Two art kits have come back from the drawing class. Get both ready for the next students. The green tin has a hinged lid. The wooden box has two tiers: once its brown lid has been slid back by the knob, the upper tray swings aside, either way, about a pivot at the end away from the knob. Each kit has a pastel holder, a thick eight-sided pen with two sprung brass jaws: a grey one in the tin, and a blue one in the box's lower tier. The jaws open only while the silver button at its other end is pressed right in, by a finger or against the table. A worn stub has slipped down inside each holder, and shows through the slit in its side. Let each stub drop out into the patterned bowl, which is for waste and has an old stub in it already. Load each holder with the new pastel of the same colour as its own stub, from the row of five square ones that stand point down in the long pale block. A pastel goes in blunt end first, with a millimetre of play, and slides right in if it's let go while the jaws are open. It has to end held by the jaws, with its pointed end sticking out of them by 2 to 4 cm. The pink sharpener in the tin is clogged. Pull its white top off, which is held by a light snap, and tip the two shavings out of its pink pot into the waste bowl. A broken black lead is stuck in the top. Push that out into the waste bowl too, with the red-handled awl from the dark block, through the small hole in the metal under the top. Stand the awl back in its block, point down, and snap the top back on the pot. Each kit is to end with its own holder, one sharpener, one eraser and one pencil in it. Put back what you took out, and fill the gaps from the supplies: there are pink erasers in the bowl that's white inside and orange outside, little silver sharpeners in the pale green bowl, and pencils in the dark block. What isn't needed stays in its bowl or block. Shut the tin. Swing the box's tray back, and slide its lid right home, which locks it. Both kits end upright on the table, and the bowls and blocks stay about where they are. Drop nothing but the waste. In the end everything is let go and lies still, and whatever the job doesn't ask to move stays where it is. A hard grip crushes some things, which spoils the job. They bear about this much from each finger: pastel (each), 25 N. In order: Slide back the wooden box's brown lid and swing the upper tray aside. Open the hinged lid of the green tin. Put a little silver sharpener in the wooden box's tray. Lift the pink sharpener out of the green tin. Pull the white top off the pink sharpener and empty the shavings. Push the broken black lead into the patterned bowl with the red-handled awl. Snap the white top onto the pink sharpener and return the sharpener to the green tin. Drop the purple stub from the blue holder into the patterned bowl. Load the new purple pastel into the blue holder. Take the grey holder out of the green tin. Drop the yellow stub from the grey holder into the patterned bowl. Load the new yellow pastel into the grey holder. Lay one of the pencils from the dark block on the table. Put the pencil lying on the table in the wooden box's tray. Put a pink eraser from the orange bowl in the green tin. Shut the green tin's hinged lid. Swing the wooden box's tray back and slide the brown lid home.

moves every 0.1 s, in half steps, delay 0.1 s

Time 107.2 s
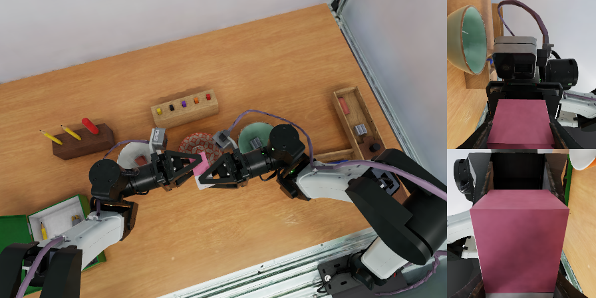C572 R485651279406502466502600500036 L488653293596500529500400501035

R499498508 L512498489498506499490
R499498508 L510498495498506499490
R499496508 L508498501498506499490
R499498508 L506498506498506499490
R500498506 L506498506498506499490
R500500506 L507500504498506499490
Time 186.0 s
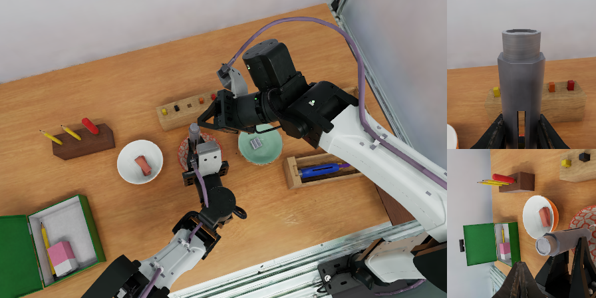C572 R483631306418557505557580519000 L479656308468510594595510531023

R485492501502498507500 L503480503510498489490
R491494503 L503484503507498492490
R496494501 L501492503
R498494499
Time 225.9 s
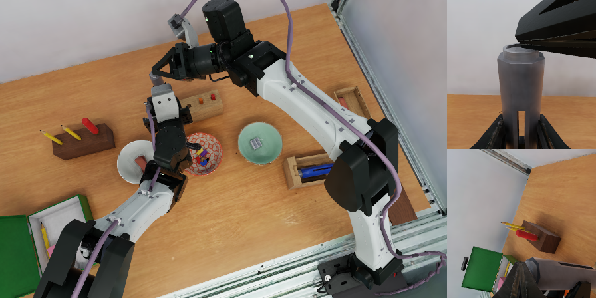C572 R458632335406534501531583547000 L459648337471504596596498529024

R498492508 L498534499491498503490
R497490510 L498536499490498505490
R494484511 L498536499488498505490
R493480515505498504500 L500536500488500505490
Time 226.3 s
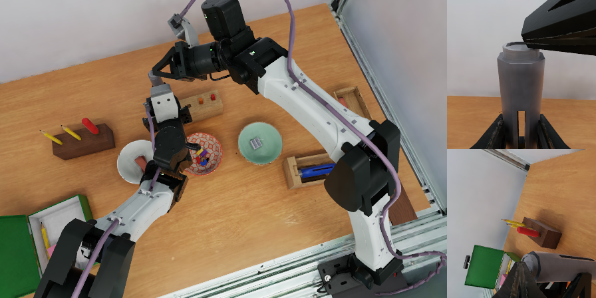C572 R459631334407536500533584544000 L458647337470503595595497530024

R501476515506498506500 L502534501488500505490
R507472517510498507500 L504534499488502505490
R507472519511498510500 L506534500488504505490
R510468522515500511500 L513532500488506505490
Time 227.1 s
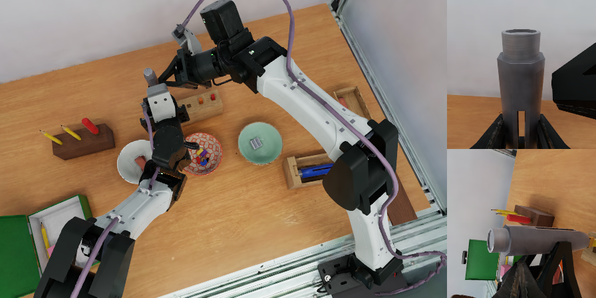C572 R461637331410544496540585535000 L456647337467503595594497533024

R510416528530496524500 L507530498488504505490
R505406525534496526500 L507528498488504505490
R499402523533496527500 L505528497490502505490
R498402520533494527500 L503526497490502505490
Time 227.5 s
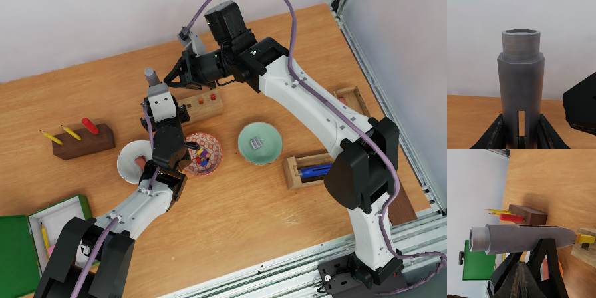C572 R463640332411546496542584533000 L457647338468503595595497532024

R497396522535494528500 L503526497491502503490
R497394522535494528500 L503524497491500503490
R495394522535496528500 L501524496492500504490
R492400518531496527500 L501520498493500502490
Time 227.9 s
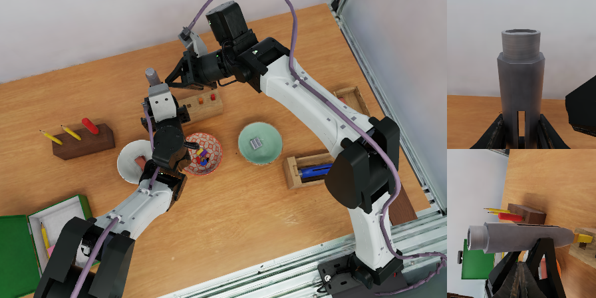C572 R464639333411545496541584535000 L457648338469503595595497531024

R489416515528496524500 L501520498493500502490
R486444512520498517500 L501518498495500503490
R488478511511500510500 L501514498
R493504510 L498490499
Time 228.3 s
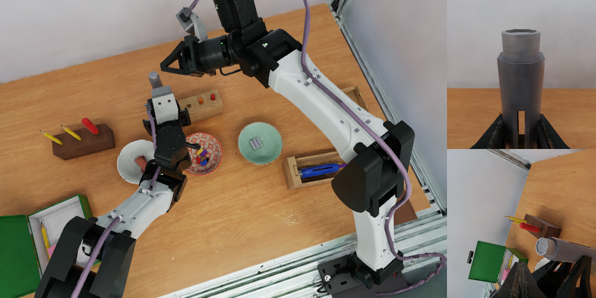C572 R464626334407536499531583545000 L457654337470510595595502530024

R496512507 L493464502512496495490
R498518506 L493456502514496494490
R499520502 L493456502514496494490
R499522502495502496500 L495458503514498494490
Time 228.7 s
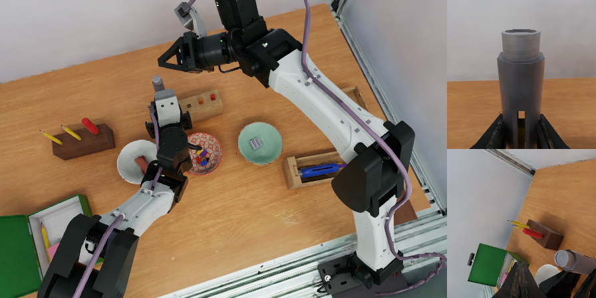C572 R463624335406533500529582548000 L458656337470512595596504529024

R499522502495502496500 L495458503514498494490
R499522502495502496500 L495458503514498496490
R501522503495502496500 L497462501512498495490
R501518503495502496500 L497466501509498497490
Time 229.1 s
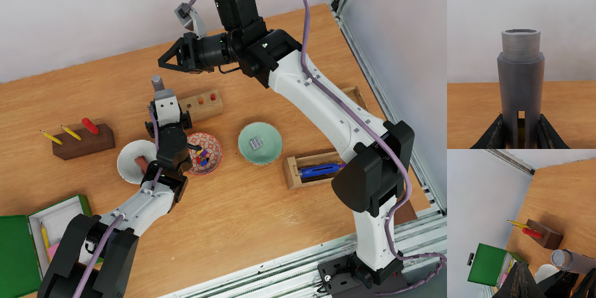C572 R463625335406534500529583548000 L458655337470511595596503529024

R501514503 L499472502508498496490
R499510502 L499476502507500498490
R499508502 L499478502
R499508502 L499480502
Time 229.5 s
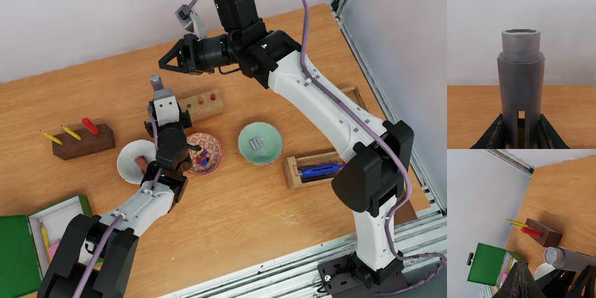C572 R463626335406534500530583547000 L458654337470509595595501530024

R499508502 L501486503
R499508502 L504492501
R499508502
R499506502 L502506501
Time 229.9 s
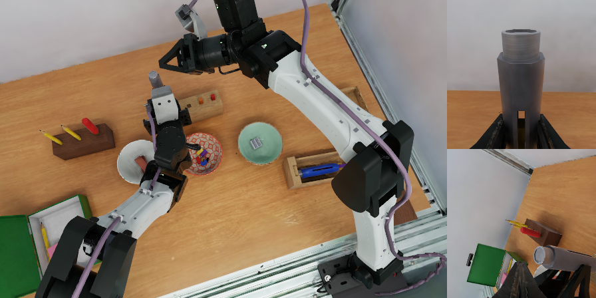C572 R463626335406534500530583547000 L458651337470506595595500530024

R500506500 L500506500
R500504500 L500506500
L500506500
L500506500
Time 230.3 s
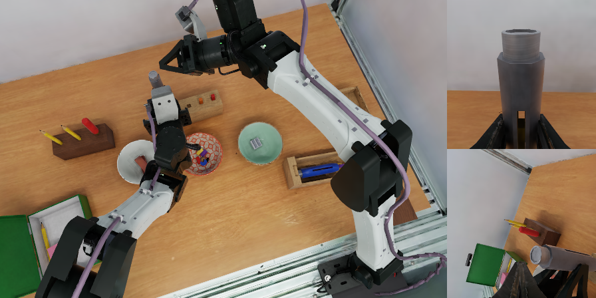C572 R463627335406535500531583546000 L458651337470506595595500530024

L500506500
L500506500
R500496500 L500506500
R500496500 L500506500
R500496500 L500506500
R500496500 L500506500
R480502498 L500502500
R461508496 L500498500
R456512499
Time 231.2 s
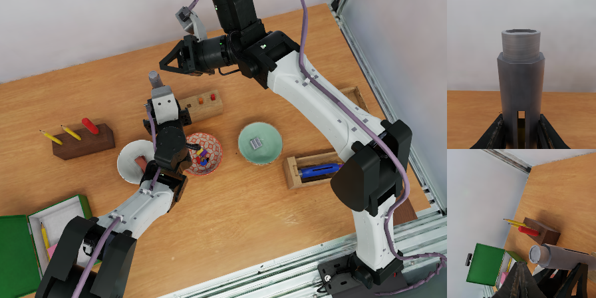C572 R463628336406535500532583546000 L458651337470506595595500530024

R456512494 L500496500
R467512492 L500498500
R480508496505500504500
R487510500507500504500 L500496500
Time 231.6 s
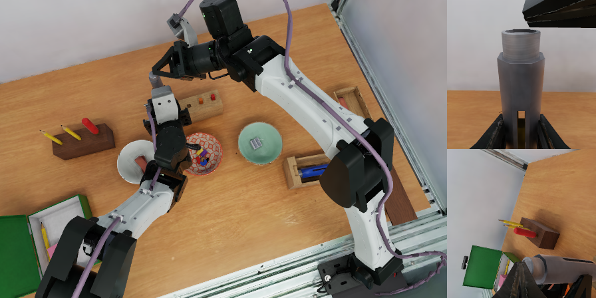C572 R458632335407537499533583544000 L458651337470506595595500530024

R492520499505500504500 L500494500
R493528496 L500494500
R493526496 L500490500
R496524494 L500482500
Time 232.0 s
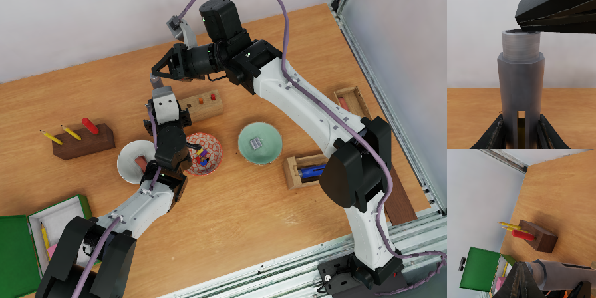C572 R457634336407535500532583546000 L458652337470509595595502530024

R496520492 L500476500507500498490
R499522491 L500474500508500496490
R501526492 L500472500509500497490
R501528490 L500468500509500497490
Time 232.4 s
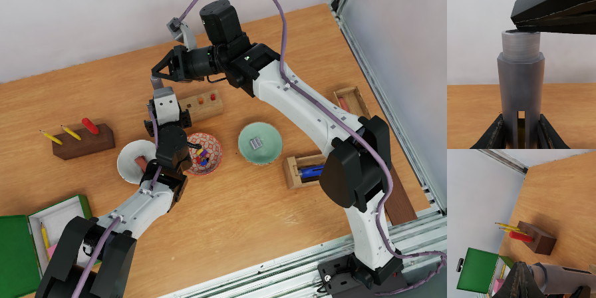C572 R457636336406534501531583547000 L458654337470511595595503530024

R501522490 L500466500512500495490
R502516488 L500466500512500495490
R504516489 L502466501512500495490
R504516489 L502466501512500495490
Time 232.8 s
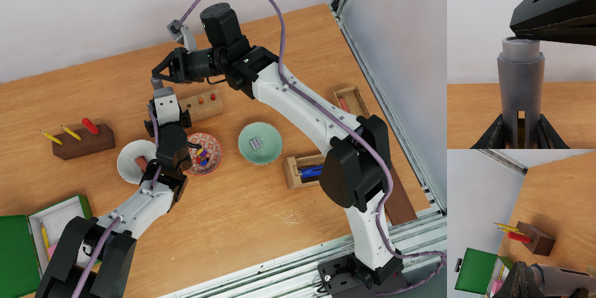C572 R457637337406534501530583547000 L458654337470512595595504530024

R504516489 L500468500512500495490
R504518487496500494500 L499470502510500495490
R506520487496500494500 L500472500509500497490
R504520487494500494500 L502474501509500497490
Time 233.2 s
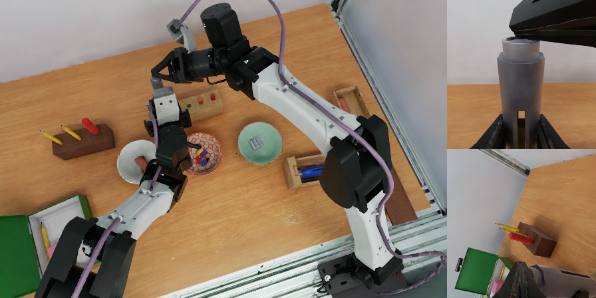C572 R457637336405532501529582549000 L458654337470511595595504530024

R504522489492498493500 L502474501509500497490
R501524490492498493500 L499478502508500496490
R501526492492498493500 L497482501507500498490
R501526492492498493500 L497482501505500497490
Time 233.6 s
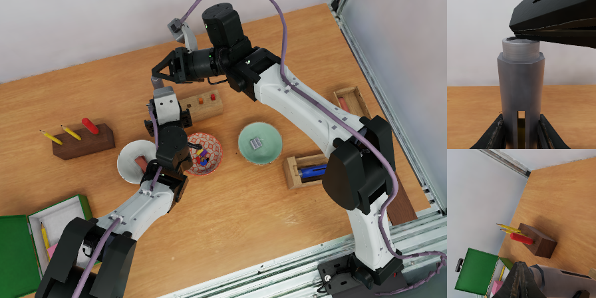C572 R457636336405532502529582549000 L458653337470510595595503530024

R500524494494498494500 L497482501505498497490
R500524494494498494500 L497484501505498497490
R500524494494500494500 L497484501505500497490
R500524494494500494500 L499484502
R500524494494498494500 L499484502
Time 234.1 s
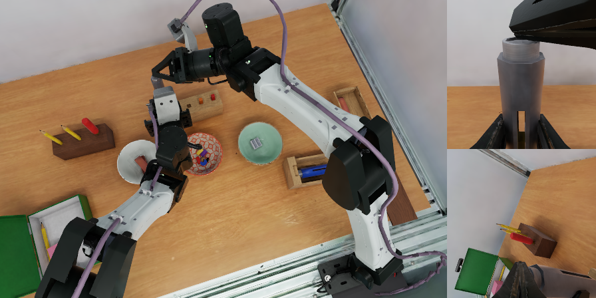C572 R457636336405532502529582549000 L458653337470510595595503530024

R500524494494498494500 L499486502
R500526494492498493500 L497488501
R500526494492498493500 L497492501
R500526494492498493500 L497492501
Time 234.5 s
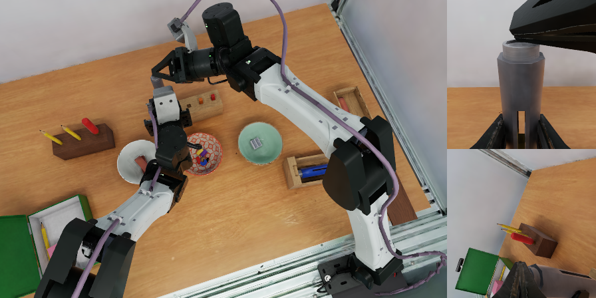C572 R457635336405531502528582550000 L458652337470510595595502530024

R500528494492500493500 L499492502
R500528494494500494500 L499492502
R500528494494500494500 L497492501
R500528494492498493500 L499492502
R500528494492498493500 L499494502
R500530494492498493500 L499496502
R500530494492498493500 L499496502
R500532494492500493500 L499496502
R500532494492500493500 L499496502
R499532496492500493500 L499496502
R500532494492498493500 L499496502
R500530494492498493500 L499496502
R500530494492498493500 L499496502
R500532494492500493500
R499528496492500493500 L500496500
R499526496492500493500
R499522496492498493500
R499520496492498493500
R499518496492498493500
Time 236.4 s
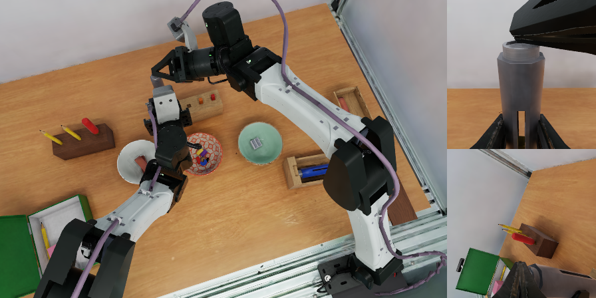C572 R457634336405531502528582550000 L458651337470509595596502530024

R501520496492498493500
R501520498492500493500 L498506499
R501518498494500494500 L498506499
R501516498494500494500 L498506499
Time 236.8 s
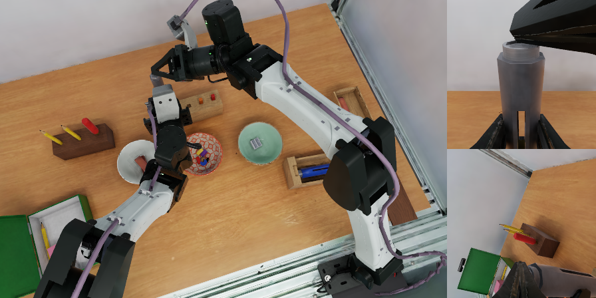C572 R457633336405532502529582549000 L458650337471507595596501529024

R500512500494498494500 L498506499
R500510500494498494500 L498506499
R497506501495498496500 L498508499
R497510503 L498512499
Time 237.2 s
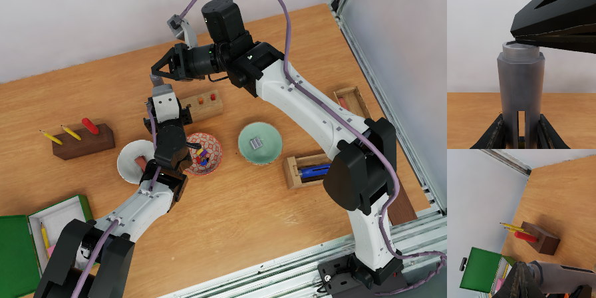C572 R458632335406533501530583548000 L459649337471506596596500529024

R497512503 L498518499495498503490
R496510505 L498518499495498503490
R496508505 L498518499495498503490
R496500507 L498516499
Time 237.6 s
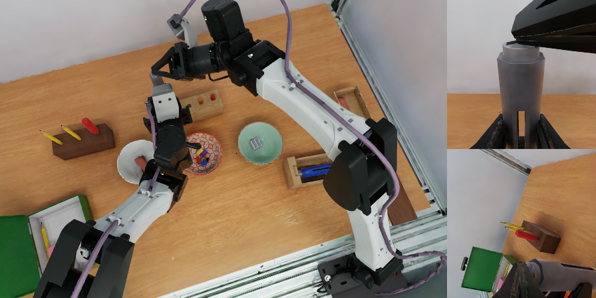C572 R458632335406534501531583547000 L459648338471506596596500529024

R496496507 L498516499495498503490
R495490509 L498518499495498503490
R494486511 L499520497493498502490
R493482510 L497522497493498502490
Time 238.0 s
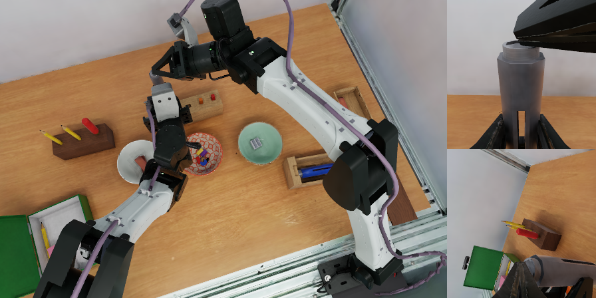C572 R458631335407536500532583545000 L459647338471505596596499529024

R493478510 L499522497492498504490
R492472512507500504500 L499524497492500504490
R492466512508500507500 L501524498493500502490
R500464515510500507500 L501526498493500502490
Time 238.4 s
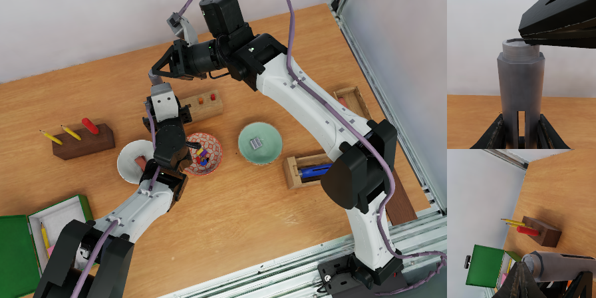C572 R459630334407538499534584543000 L458647338470505595595499530024

R506462514512500508500 L503526499493502502490
R505462516512500508500 L503526499493502502490
R510462516511500510500 L503526499493502502490
R515458519513500511500 L504528499493502502490
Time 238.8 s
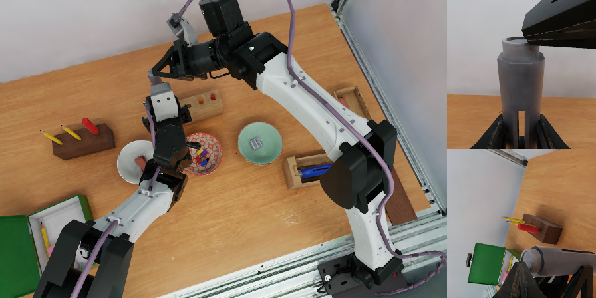C572 R459631333408539497534584541000 L458647337470505595595499531024

R519456521515502511500 L504528499493502502490
R521456519515500511500 L504528499493502502490
R524454518518502510500 L504526499493502502490
R520450523520502511500 L504526499493502502490
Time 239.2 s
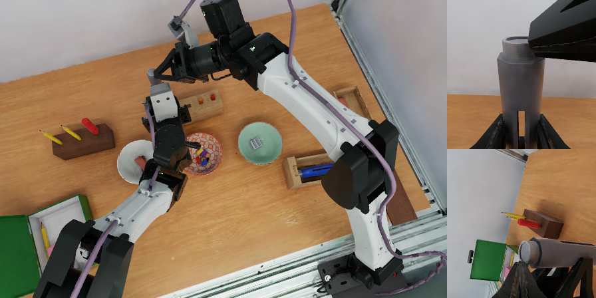C572 R460631332408539495534585539000 L458647337469505595595499531024

R515448524520502511500 L504526499493502502490
R507432523524502516500 L504528499492502504490
R500422525529500520500 L504528499492502504490
R500420527531500522500 L504528499492502504490
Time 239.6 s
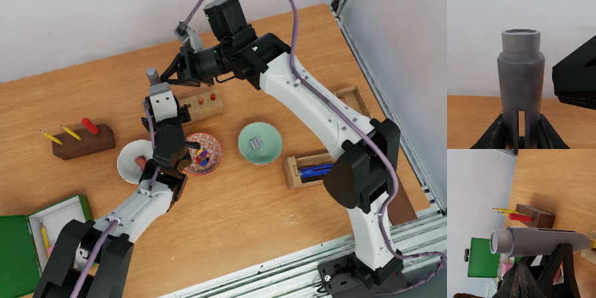C572 R462635332410543494539585535000 L457647337469504595595498531024

R500418527531500522500 L503528499492502504490
R498420525529500522500 L503526499492502504490
R496422520527500519500 L503522499493502502490
R492428512524500518500 L503522499493502502490
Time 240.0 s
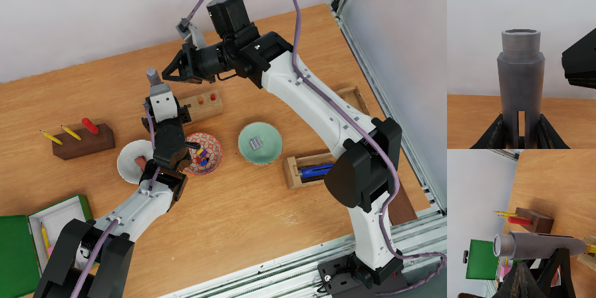C572 R463634334409542496537585538000 L457647337469504595595498531024

R492436506520498515500 L504522499493502502490
R492454504515498513500 L503520499493502502490
R494476504508500507500 L503518499493500502490
R496500501 L503516499495500503490
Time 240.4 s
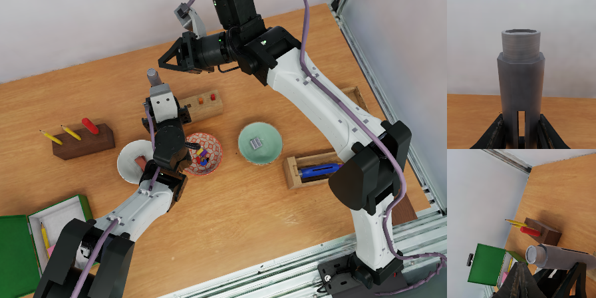C572 R463625335406535500531583547000 L458648337470505595595498531024

R498514499 L502514501495500503490
R500516500494500498500 L502514501
R500516500495500496500 L500512500
R501516498495500496500 L500512500
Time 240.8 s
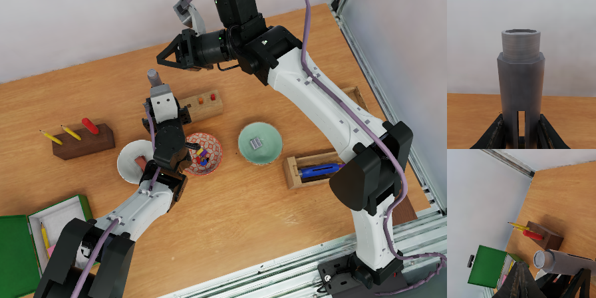C572 R462623336406534501530582548000 L458648337470505595595498530024

R499516497495500496500 L500512500
R501516498495500496500 L500510500
R500516500494500498500 L500510500
R502516501494500498500 L500510500
R500516500495500496500 L500510500
R501516498495500496500 L500510500
R499514497495500496500 L498510499
R499512502 L500510500
R499510502 L500508500
R499508504 L500508500
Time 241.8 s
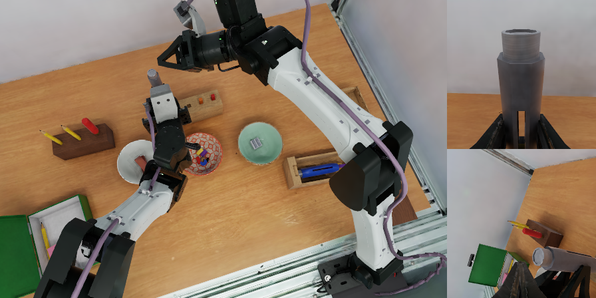C572 R463624335406535500531583547000 L458649337470505595595499530024

R497508503 L500506500
R497506503 L498506499
R497504503 L500506500
L500506500
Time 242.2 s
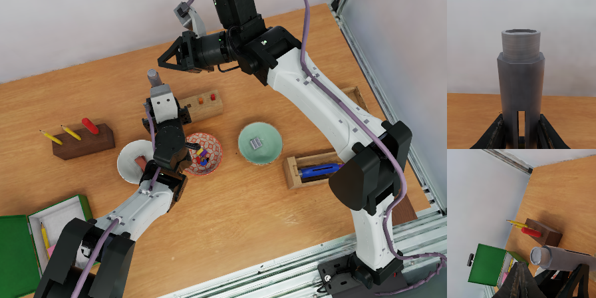C572 R463625335407536500532583546000 L458649337470505595595499530024

R499496502 L500506500
R499492502 L498506499
R500492500 L498506499
R500492500 L500506500
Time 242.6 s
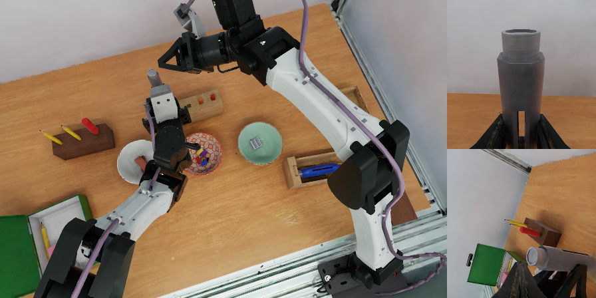C572 R463626336407536500532583546000 L458649337470505595595499530024

R500494500 L500506500
R500494500 L500504500
R500496500 L500504500
L500504500
L500504500
L498504499
L501506498
L501506496
L501506496
L499508496
L499510497
L499512496
L499514497
L499514496
L499514497
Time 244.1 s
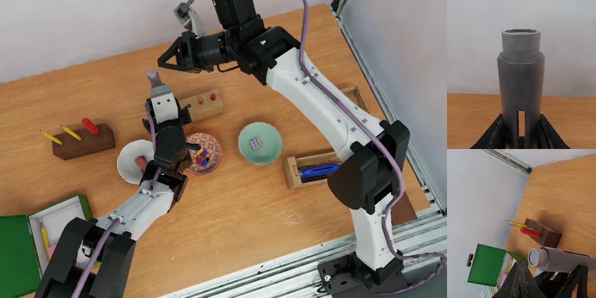C572 R462626336407536500532583546000 L458649337469504595595499531024

L501514496
L499514496
L501514496
L499514497
L501514496
L499514496
L501514496
L499514497
L501514496
L501514496
L501514496
L499514497
L499508496
L500504494
L501504492
L499506489
L499496491
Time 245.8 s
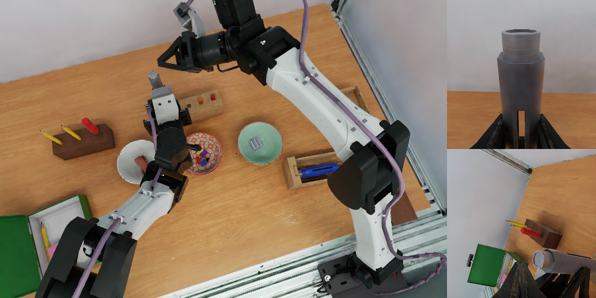C572 R462625336406535500531583546000 L458653337469508595595502531024

L500458494513500494490
L500430500522500490490
L500430500521500492490
L500430500521500492490
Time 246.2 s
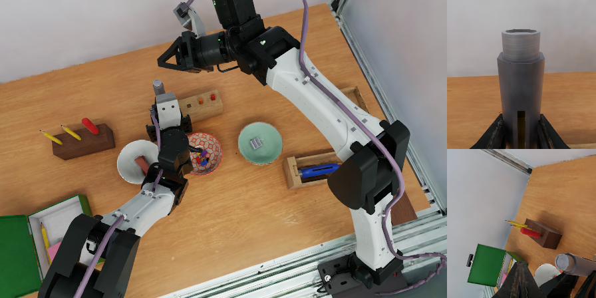C572 R462626336406535500531583546000 L458659336469514594595506530024

L500430500521500492490
L500432500521500492490
L500434500521500492490
L500434500520500492490
L500436500520500492490
L501438503520500492490
L501450503517500493490
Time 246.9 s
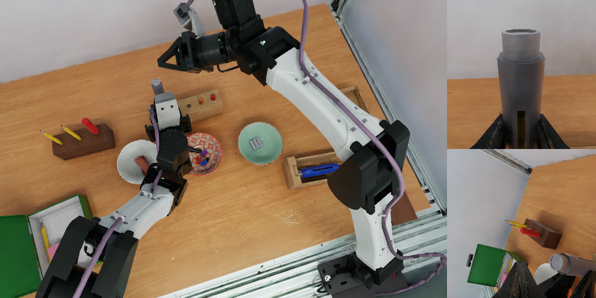C572 R462626336407536500531583546000 L457656335470512594595505530024

L501470503512500495490
L501490503505500497490
hold
hold
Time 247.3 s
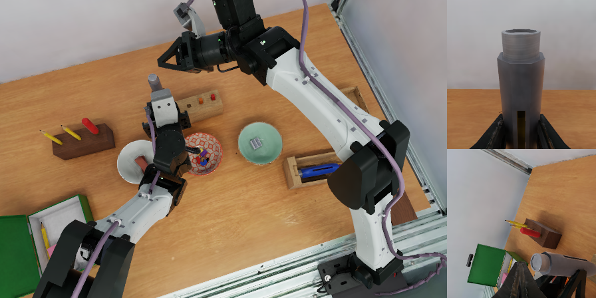C572 R462626336407536500531583546000 L457651335470507595595501530024

hold
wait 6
L499504502
L499504502
L500506500
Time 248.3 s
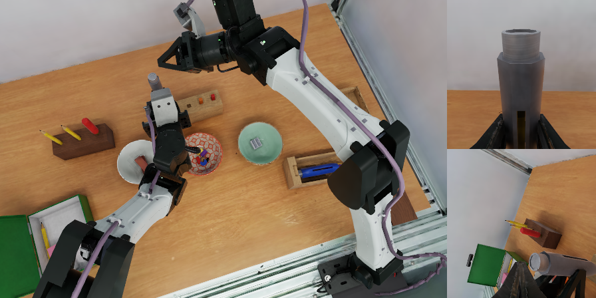C572 R462626336407536500532583546000 L458650336470506595595500530024

L500506500
L500508500
L500506500
R483506493 L504508501
R467516485 L505508504
R461526485 L505510504
R457534482 L503512503
R468540488 L502516501
R480546498 L502518501
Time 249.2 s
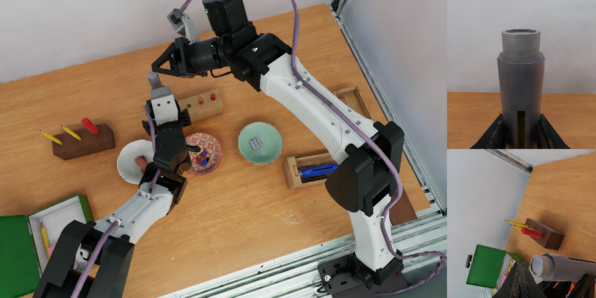C572 R459628333406535500531583546000 L458649336470506595595500530024

R489548503 L502518501
R491540503 L502518501
R491538501 L502510501
R494534500
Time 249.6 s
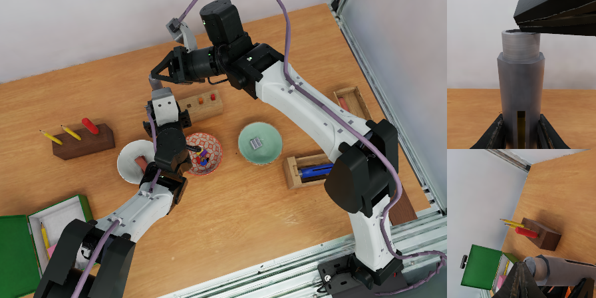C572 R458633333406535500531583547000 L458651336469508595595501531024

R494528498 L504494499
R496530499 L504492499
R497536497 L502490501
R499542497 L502490501
